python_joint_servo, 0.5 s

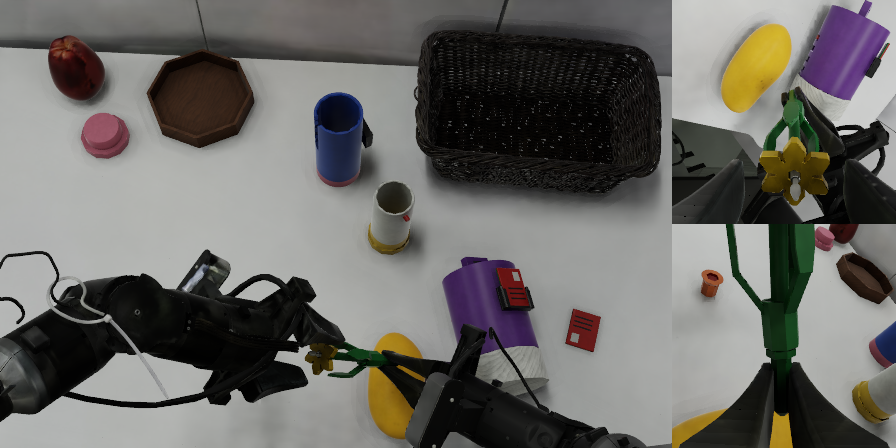R joints 30 99 -16 -32 -57 -22, 239 -58 112, 48 79 -39, 84 -29 45, 9. L joints -35 81 -51 -46 41 -39, 220 22 200, 13 -67 -73, 58 -55 60, 51. Camera 16 -16 951, 41 3 -91, 7 -100 0
right.servo_j([0.532, 1.733, -0.272, -0.556, -1.001, -0.391])
right.gripper.move(0.009)
left.servo_j([-0.614, 1.411, -0.892, -0.804, 0.724, -0.688])
left.gripper.move(0.051)

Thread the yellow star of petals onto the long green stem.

right.gripper.move(0.000)
left.servo_j([-0.512, 1.297, -0.929, -0.729, 0.900, -0.746])
left.gripper.move(0.052)
